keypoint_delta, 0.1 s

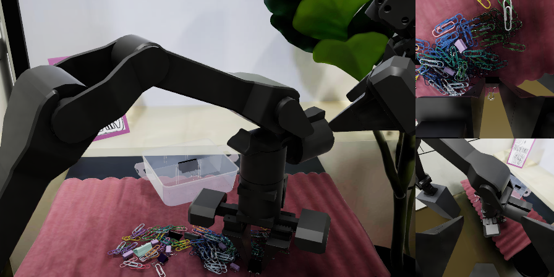R 154 190 449, -67 67 33, 45 0 89, 86. L 68 448 497, -1 100 -1, 94 1 -34, 16. Camera 462, 0 45 89, 100 0 0

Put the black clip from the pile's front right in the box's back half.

R500500500498500496502500504 L500477501492500503507500498
